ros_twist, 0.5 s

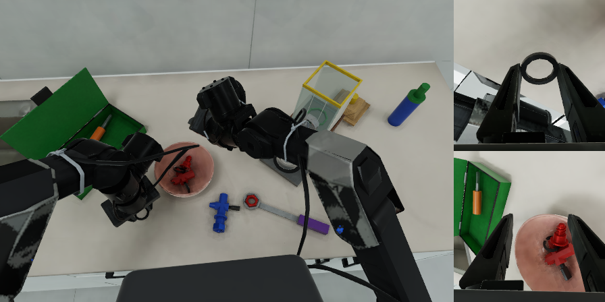R 471 21 146, 56 41 -72, -20 -77 -60, 45. L 300 169 86, 0 2 -100, 56 -83 -2, 32. Camera 98 -2 722, 47 -4 -88, -9 -100 0

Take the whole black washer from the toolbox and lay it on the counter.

right_twist: {linear: {x: 0.000, y: 0.000, z: 0.001}, angular: {x: 0.00, y: -0.01, z: -0.01}}
right_gripper: {position: 0.046}
left_twist: {linear: {x: -0.077, y: -0.104, z: -0.096}, angular: {x: -0.02, y: 0.01, z: 0.28}}
left_gripper: {position: 0.021}
